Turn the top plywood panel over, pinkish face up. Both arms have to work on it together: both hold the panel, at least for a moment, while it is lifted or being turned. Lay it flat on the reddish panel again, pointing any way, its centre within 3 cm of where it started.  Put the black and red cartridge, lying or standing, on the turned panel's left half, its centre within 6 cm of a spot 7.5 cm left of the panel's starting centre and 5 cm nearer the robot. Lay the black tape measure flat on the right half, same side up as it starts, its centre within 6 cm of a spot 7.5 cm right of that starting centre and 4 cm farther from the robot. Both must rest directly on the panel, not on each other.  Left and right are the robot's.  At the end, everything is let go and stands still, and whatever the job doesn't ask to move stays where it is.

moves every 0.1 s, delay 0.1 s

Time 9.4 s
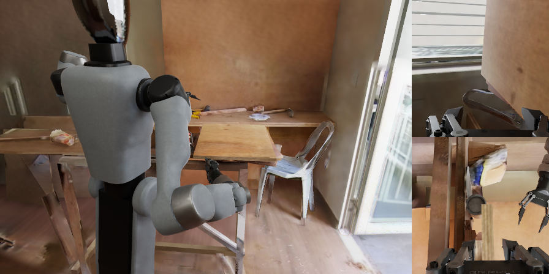C521 R496632518470499595501400500032e481590374 L485595616591537517463593497070e334535577

hold
hold
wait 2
R495500507
R491501514
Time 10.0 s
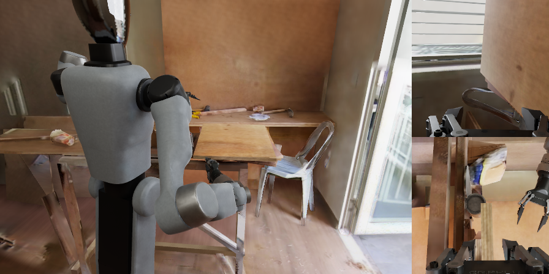C521 R495632519470500595500400500032e484590374 L485595617591537517463593496070e334535577

R489499522e523502507
R489499525e530502508
R487500523
R490499523
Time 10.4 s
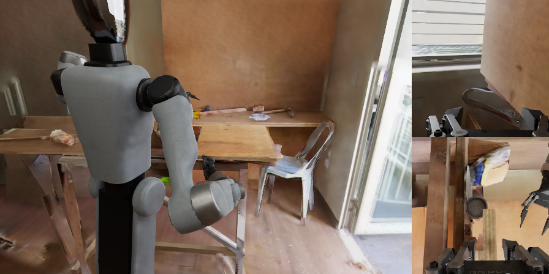C521 R491633527470500595501400500032e490591377 L485595617591537517463593496070e334535577

R494498520e513509511
R495497518e515506510
R495499514
R496498512
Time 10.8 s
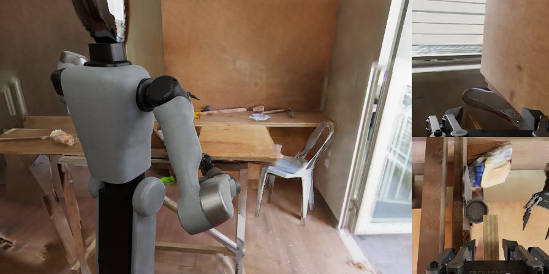C521 R489633534470500595501400500032e494595381 L485595617591537517463593496070e334535577

R498499507500500500491
R500499503500500500491
R501497502500500501492e507497501
R501495501e509496500
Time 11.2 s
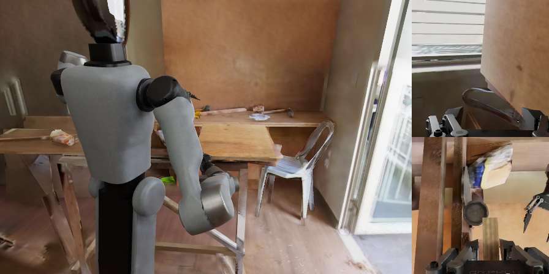C521 R488632536470500595501400500024e495597382 L485595617591537517463593496070e334535577

R500490501500499502500
R500484501500500504500
R501475501501500506500
R500468502502499507500
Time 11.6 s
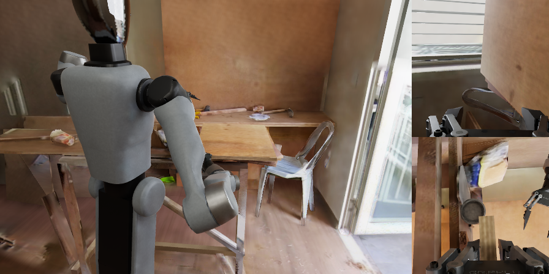C521 R489630536470500595506400502022e497594381 L485595617591537517463593496070e334535577

R502466502501499507500e514486496
R503464502501500508500e517484496
R504463502502500507494
R505464502502500507494
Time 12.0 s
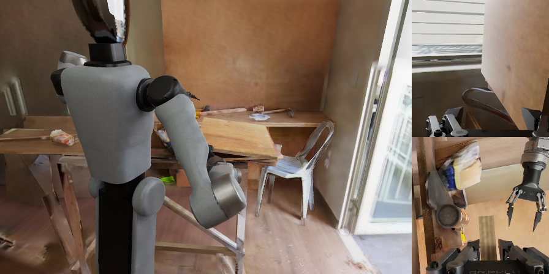C521 R490619536470498595518402503021e502589380 L485595617591537517463593496070e334535577

R507464502502500507491
R508464502501500507493e515484498
R508466502501500507490e516483499
R507469501501499506490
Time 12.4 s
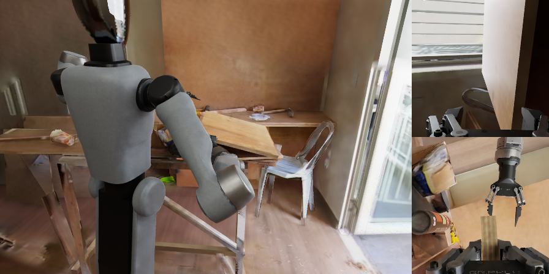C521 R493607537471495596530405504018e506584379 L485595617591537517463593496070e334535577

R506472501501499506484
R506474501502500505484
R502483501502500503484
R500490501e505496501
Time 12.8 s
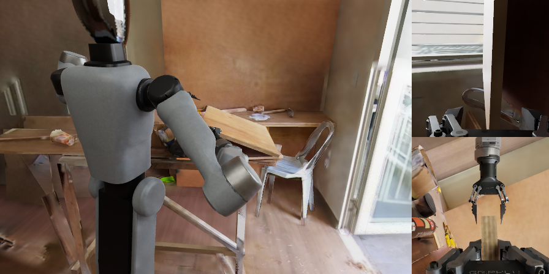C521 R496599537472493596537407504017e509579378 L485595617591537517463593496070e334535577

R499493500e505496501
R498493500
R498493500
R498493501
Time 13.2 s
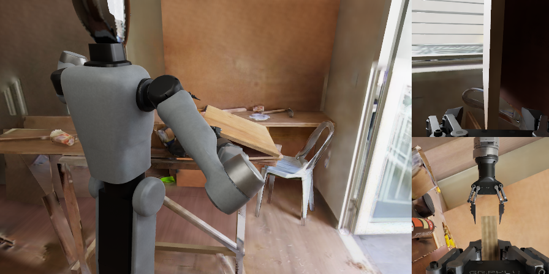C521 R496599537472493596537407504017e510578378 L485595617591537517463593496070e335535577

R498493501
R498493500
R498493500
R498493501
R498493501 L510506503501500499490
R498493500 L519512507501500498490
R499493500 L527517509500500499483
R498493501 L530516513500499499488
R498493501 L530513511500499499486
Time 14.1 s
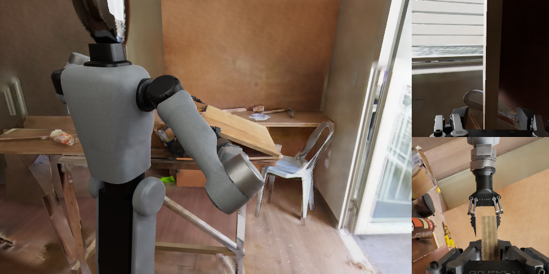C521 R496599537472493596537407504017e510578378 L494600619592535517465594497055e344537581

R498493500 L525512510500499500491
R499493500 L520508508501499500491
R498493500 L516505507501499500494
R498493501 L508503504500500500460e513495502
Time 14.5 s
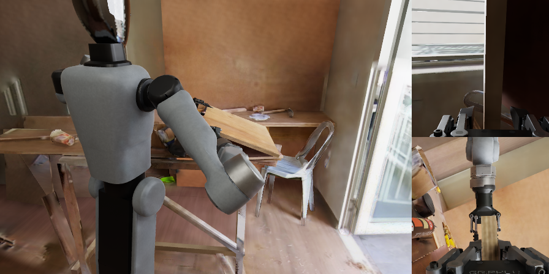C521 R496599537472493596537407504017e510578378 L504604621592535517465594497043e354540584

R498493501 L502500503500500500460e506494501
R498493500 L499500503501500500471
R499493500 L499500502500500500484
R498493500 L499500502500500500484
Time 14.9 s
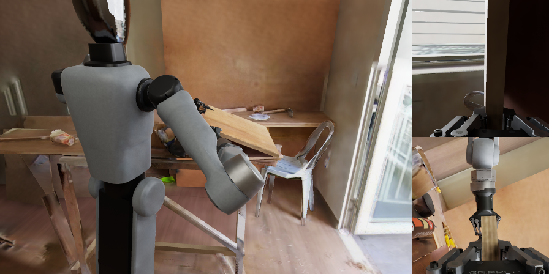C521 R496599537472493596537407504017e510578378 L506605622592535517465594497017e357539584

R498493501 L499500502500499500484
R498493501 L499500502
R498493500
R499493500
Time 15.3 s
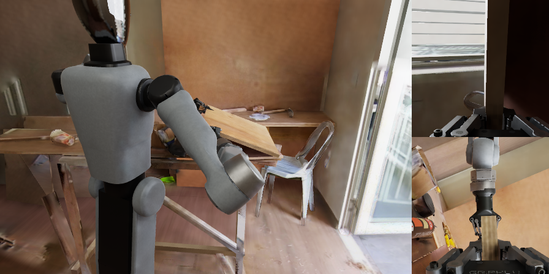C521 R496599537472493596537407504017e511578379 L506605622592535517465594497017e357539584

R498493500
R498493500
R498493501
R498493501
R498493500
R496487510502498501490 L494494511501499501490
R493481519502497502490 L489487520501498502490
R492475527502497503490 L484480529501498504490
R492471530502497505490 L483475532501498506490
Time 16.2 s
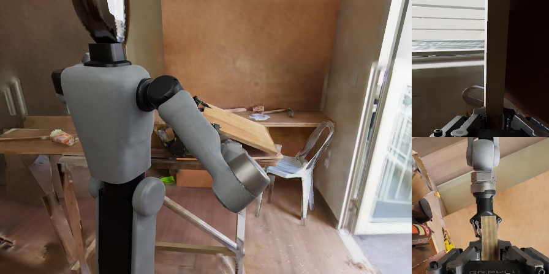C521 R494596542470492595540408505018e515580383 L503602627591537519463593496017e355536584

R493469532503497507490 L480472534501496508490
R493469532503496508490 L478471535502496509490
R495467529502495510490 L477468531501496512490
R497464525502495512490 L478464528501495513490
